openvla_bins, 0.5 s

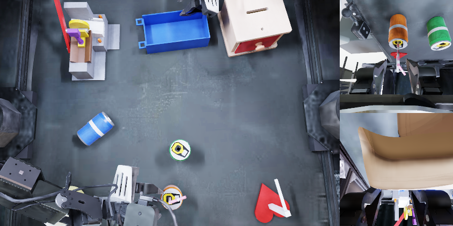R 34 -301 738, -64 21 74, 12 98 -17, 37. L -26 196 564, 70 22 68, 12 -98 18, 38. Camera 744, 0 -18 -98

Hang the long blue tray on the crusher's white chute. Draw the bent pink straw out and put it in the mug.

120 131 138 128 128 128 150 137 130 136 128 128 128 153
